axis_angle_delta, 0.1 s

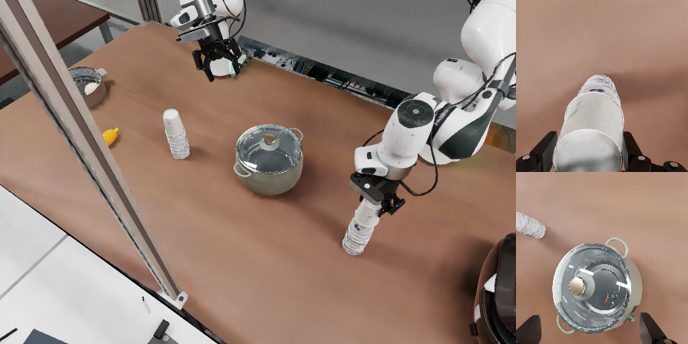R 439 -146 399, 15 48 -87, 35 -84 -41, 89. L 533 412 250, -1 1 -100, -33 -94 -1, 62. Camera 1142 422 1090, -51 -33 -80, -53 85 -1

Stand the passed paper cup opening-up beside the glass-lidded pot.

right position: 1.0 1.3 -0.6; rotation: 1.00 -0.02 0.00 10.8
left position: -1.0 -4.1 6.2; rotation: -0.99 -0.11 0.08 7.3; gripper: 2.2
